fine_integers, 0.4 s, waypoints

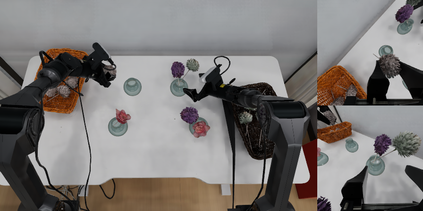R 498 -139 90, 54 68 -50, 75 -66 -9, 99. L 487 197 166, 42 -43 -80, -76 -65 -6, 47. Camera 3 5 907, 43 0 -90, 2 -100 1
49799,-13863,8978,-21773,-9157,-11981,9878,48669,19739,16618,25253,-11919,8770,4681

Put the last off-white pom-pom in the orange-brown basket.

50011,-15092,13208,-23073,-2196,-11983,9936,52331,36416,15435,29019,-13249,9177,2756
